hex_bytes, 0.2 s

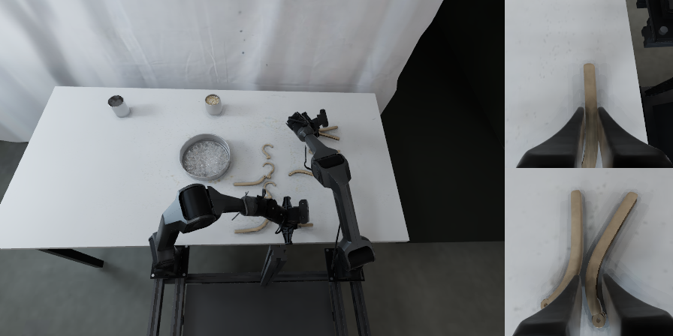R 288 1005 701, 52 80 31, 26 20 -94, 22. L 174 989 289, 58 82 0, -3 2 -100, 11. Camera 1021, 1 89 47, 100 -1 0

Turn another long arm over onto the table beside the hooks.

8127FB7E6805803828FFF7DD8178187F98027FBFFF
